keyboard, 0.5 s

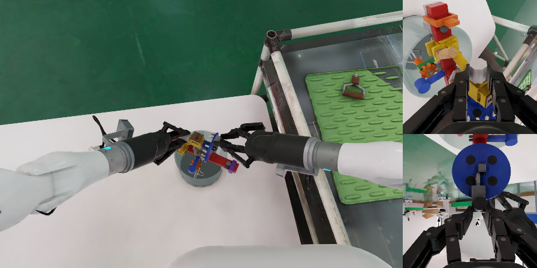R 52 765 314, -77 53 35, -42 -1 -91, 17. L -47 821 349, 53 69 50, 31 -70 64, 22. Camera 1037, 0 92 40, 100 0 0

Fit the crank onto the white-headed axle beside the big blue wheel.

R> a1 f1 s4 x17 L> x22
